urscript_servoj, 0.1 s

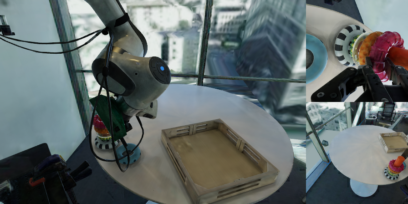R joints -17 14 11 -141 51 126 -57, 413 90 124, -13 68 -73, -12 72 69, 26. Camera 206 -425 495, 55 69 -48, 78 -63 -1
servoj([-0.3035, 0.2357, 0.1836, -2.4606, 0.8875, 2.1966, -0.9884])
rq_move(179)

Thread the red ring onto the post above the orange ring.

servoj([-0.2953, 0.2341, 0.1825, -2.4629, 0.8892, 2.2041, -0.9872])
rq_move(212)
